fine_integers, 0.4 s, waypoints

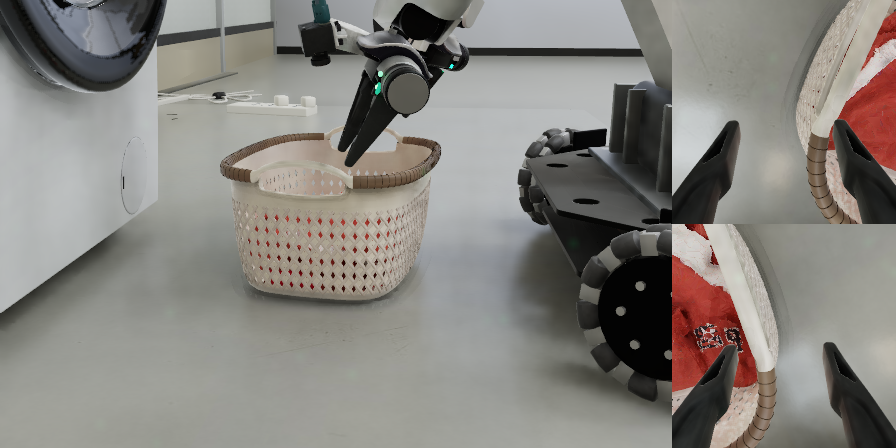R -18 -201 189, 42 -8 -90, -49 -85 -16, 41. L 37 127 189, 44 -8 -90, 18 -97 17, 41. Camera -8 973 329, 6 -97 -25, -100 -7 0
-1821,-20086,18932,-29085,8331,-6840,4120,3711,12720,18900,29186,3286,6618,4120

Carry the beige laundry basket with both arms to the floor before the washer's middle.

686,-19093,21336,-30828,3102,-7174,4120,6622,9766,21382,30010,-3073,6991,4120
